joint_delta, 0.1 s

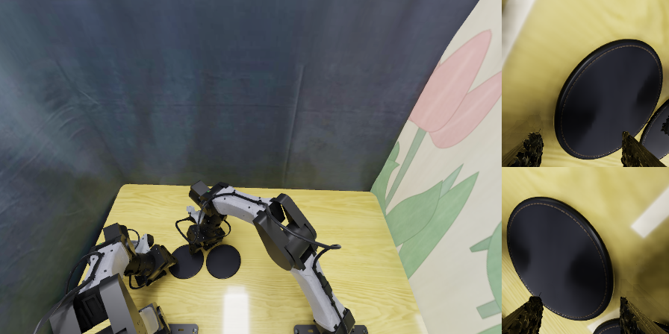R joints 47 129 99 -55 -30 12, 240 156 33, -31 39 -87, 51 -70 -50, 52. L joints 31 69 29 -47 30 -7, 184 241 33, 29 -40 -87, 51 -70 50, 53. Camera -116 -5 816, 68 -1 -74, 0 -100 1

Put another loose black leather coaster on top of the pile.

R502498502502510504501 L501499501493499502499
